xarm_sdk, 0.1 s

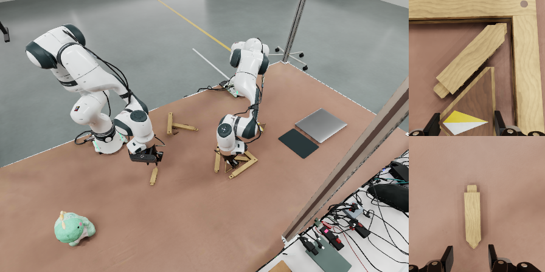R 323 -373 102, 0 0 -100, -60 -80 0, 45. L 503 25 13, -3 22 -97, 100 10 0, 65. Camera 1061 -512 1104, -56 36 -75, 53 85 1
right.set_servo_cartesian([322.5, -373.2, 101.9, -180.0, 0.1, -36.6])
right.set_gripper_position(429)
left.set_servo_cartesian([503.3, 25.1, 13.5, -179.8, -13.0, 95.5])
left.set_gripper_position(611)

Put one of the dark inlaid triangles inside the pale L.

right.set_gripper_position(427)
left.set_servo_cartesian([500.8, 30.3, 13.2, -179.7, -12.7, 95.4])
left.set_gripper_position(232)
